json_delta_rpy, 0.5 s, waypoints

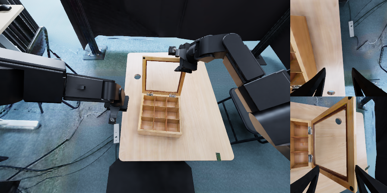R 648 -111 298, 41 40 -82, 91 -8 41, 65. L 489 163 138, 3 1 -100, 7 100 2, 45. Base. Camera 219 27 735, 50 1 -87, 1 -100 -1

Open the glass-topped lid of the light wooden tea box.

{"right": {"position": {"x": 15.2, "y": -0.2, "z": -1.7}, "rotation": {"roll": 0.5, "pitch": 1.7, "yaw": 0.6}, "grip": 0.67}, "left": {"position": {"x": -10.3, "y": 6.4, "z": 0.8}, "rotation": {"roll": -0.3, "pitch": 0.4, "yaw": 0.0}, "grip": 0.46}, "base": {"forward": 0.0, "left": -0.1, "turn_left": 0.0}}
